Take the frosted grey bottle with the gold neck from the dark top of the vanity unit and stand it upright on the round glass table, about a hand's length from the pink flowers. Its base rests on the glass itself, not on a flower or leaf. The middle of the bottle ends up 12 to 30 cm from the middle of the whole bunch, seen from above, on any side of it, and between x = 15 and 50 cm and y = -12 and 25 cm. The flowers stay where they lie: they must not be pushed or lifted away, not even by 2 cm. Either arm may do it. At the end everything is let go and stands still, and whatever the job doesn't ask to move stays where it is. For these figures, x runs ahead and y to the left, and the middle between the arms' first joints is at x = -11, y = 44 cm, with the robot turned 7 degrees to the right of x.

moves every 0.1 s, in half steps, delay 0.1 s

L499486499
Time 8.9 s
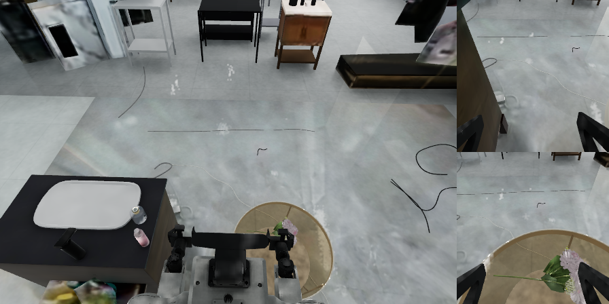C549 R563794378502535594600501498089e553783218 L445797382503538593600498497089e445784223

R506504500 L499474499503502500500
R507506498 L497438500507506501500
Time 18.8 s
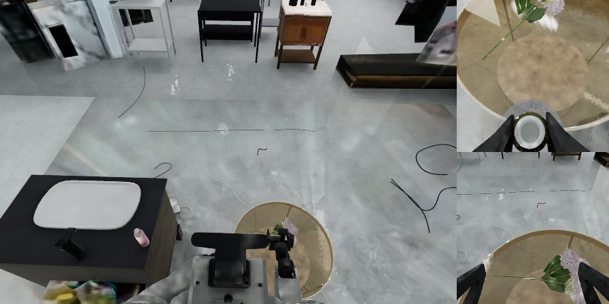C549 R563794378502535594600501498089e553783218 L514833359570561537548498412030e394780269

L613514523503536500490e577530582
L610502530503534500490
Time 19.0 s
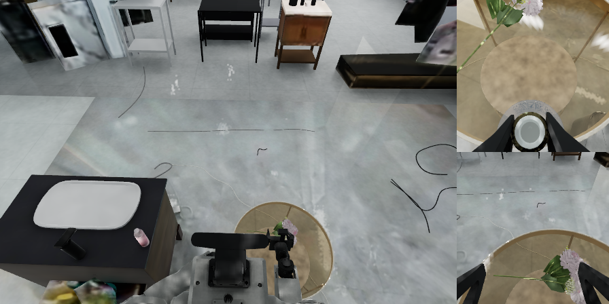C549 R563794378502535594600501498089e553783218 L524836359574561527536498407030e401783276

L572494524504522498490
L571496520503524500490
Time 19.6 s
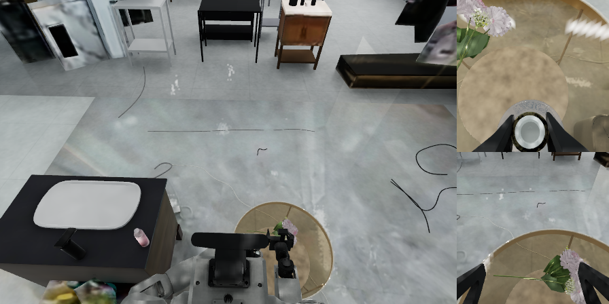C549 R563794378502535594600501498089e553783218 L546841364579561506509498400030e417786296

L513530501
L504528493
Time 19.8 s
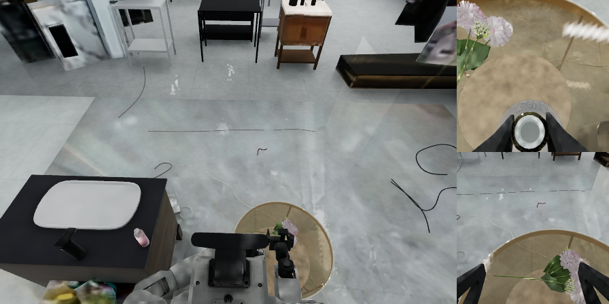C549 R563794378502535594600501498089e553783218 L549842367580560506508499400030e420786299

L501518490
L505506491
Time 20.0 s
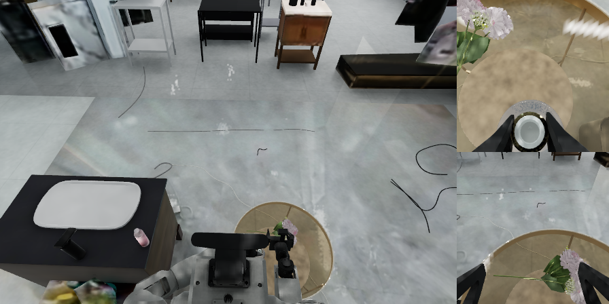C549 R563794378502535594600501498089e553783218 L548845366579561506508499400030e421786299

L508502491
L506502490
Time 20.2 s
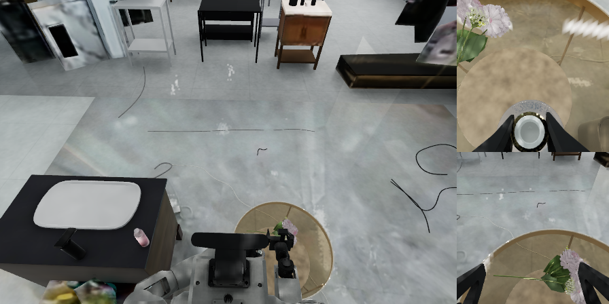C549 R563794378502535594600501498089e553783218 L548845366579561505507499400030e421786299

L507502493
L505502491
L505502494
L504502496
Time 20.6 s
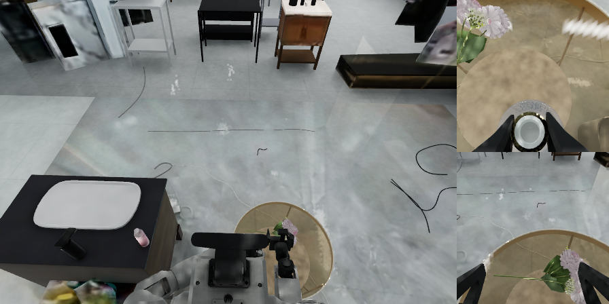C549 R563794378502535594600501498089e553783218 L548845365579561505507499400030e421786299

hold
hold
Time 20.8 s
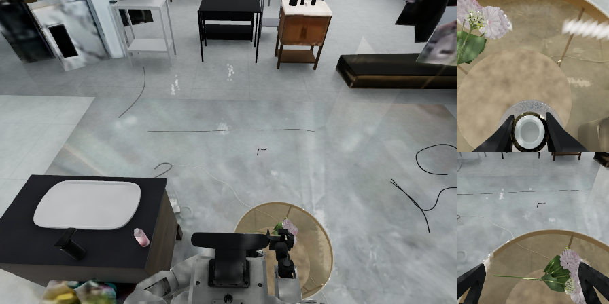C549 R563794378502535594600501498089e553783218 L549845365579561505507499400030e421786299

L499502499500500500526
L499500499500500500526
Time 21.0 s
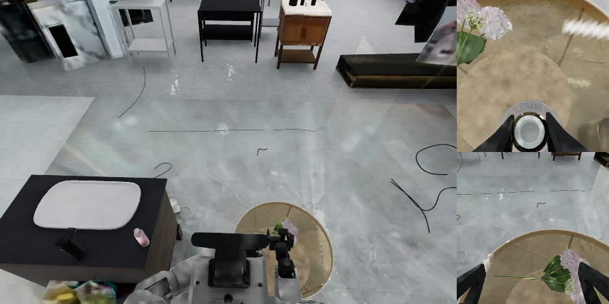C549 R563794378502535594600501498089e553783218 L549845365579561505507499400031e421786299

L499500499500500500522
L497502500500500500505
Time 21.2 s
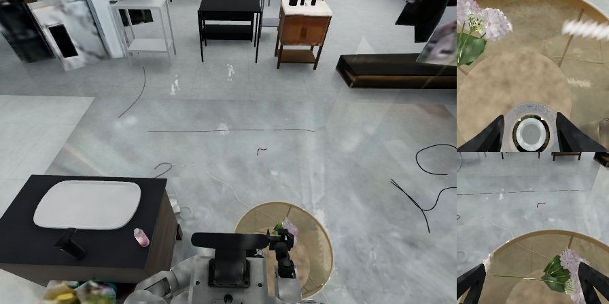C549 R563794378502535594600501498089e553783218 L549845365579561505507499400051e421786299

L497504500
L497504500
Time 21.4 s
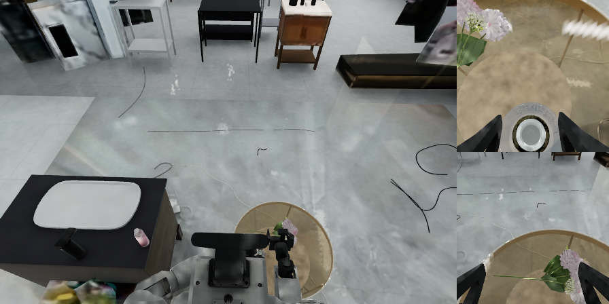C549 R563794378502535594600501498089e553783218 L549844365580560505507499400053e421786299

hold
L489498501
L480496498
L460488497
L436484497
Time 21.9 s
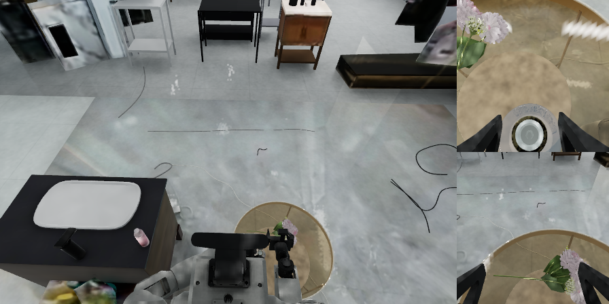C549 R563794378502535594600501498089e553783218 L548843365580560505506500400053e419786298

L416474498500498503516
L409464497500498503516
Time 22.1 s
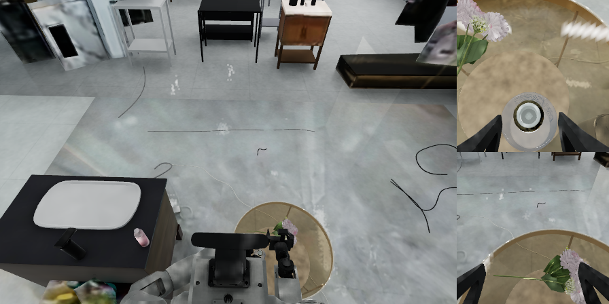C549 R563794378502535594600501498089e553783218 L540840365580560505506500400060e412784297

L425458495499500501525
L442460497500500500518
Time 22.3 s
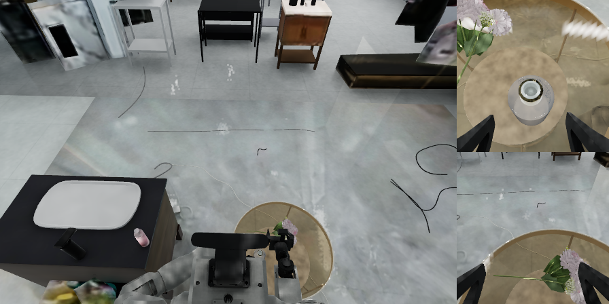C549 R563794378502535594600501498089e553783218 L535836364580560505506500400071e407782296

L462472498500500500515
L476482494500500500507
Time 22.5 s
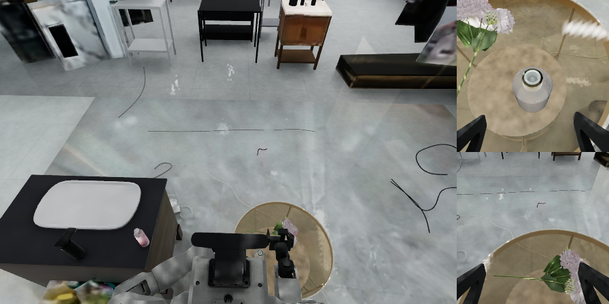C549 R563794378502535594600501498089e553783218 L529832364580560505506500400085e402780295

L488494495
L496498496
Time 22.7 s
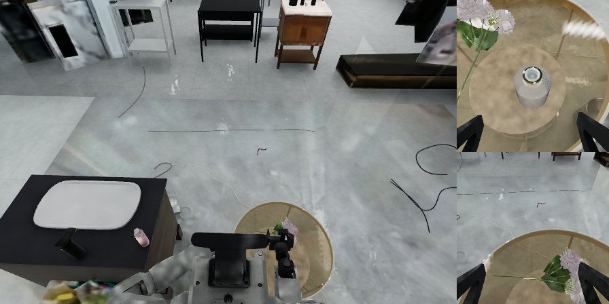C549 R563794378502535594600501498089e553783218 L528831364580560505506500400089e400779295

hold
L496502502
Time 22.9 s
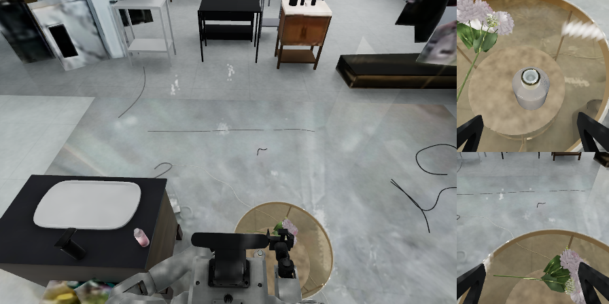C549 R563794378502535594600501498089e553783218 L528830364580560505506500400089e400779294

hold
hold
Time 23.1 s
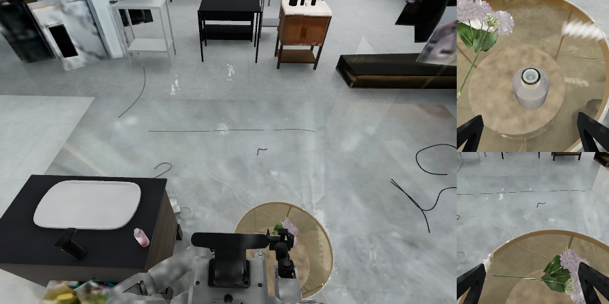C549 R563794378502535594600501498089e553783218 L528830364580560505506500400089e400779294

hold
hold
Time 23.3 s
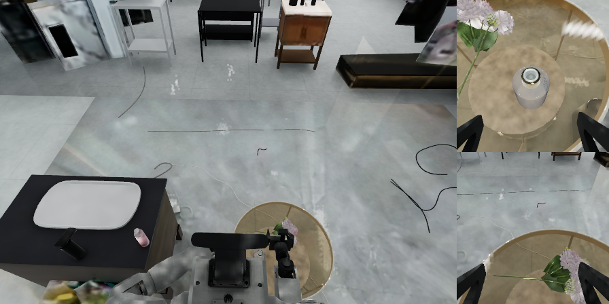C549 R563794378502535594600501498089e553783218 L528830364580560505506500400089e400779294

hold
hold
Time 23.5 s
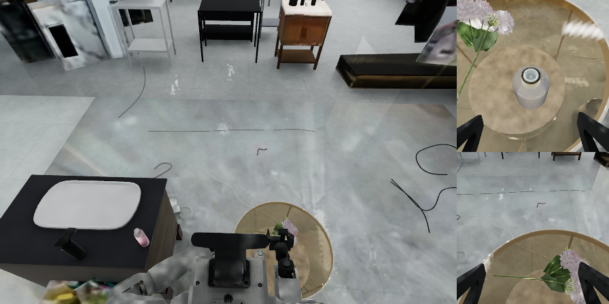C549 R563794378502535594600501498089e553783218 L528830364580560505506500400089e400779294

hold
hold
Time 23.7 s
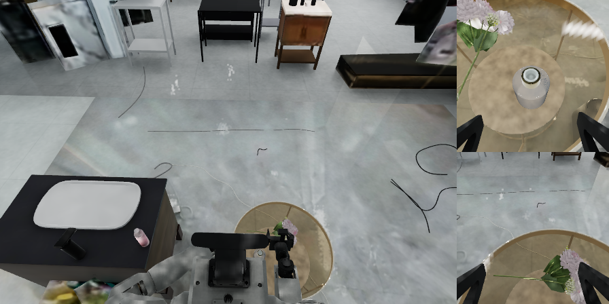C549 R563794378502535594600501498089e553783218 L528830364580560505506500400089e400779294

hold
hold
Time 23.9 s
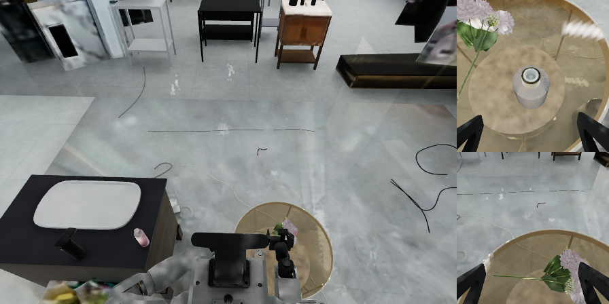C549 R563794378502535594600501498089e553783218 L528830364580560505506500400089e400779294

done
